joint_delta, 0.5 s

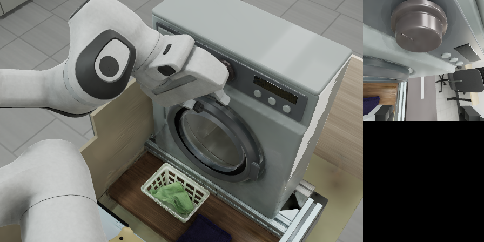R joints -34 -62 58 -171 1 143 47, 339 -19 413, 33 -69 -64, 0 -68 73, 67. Camera -131 -328 1041, 50 40 -77, 62 -78 0

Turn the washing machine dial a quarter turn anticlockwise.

R525500487487516494496499
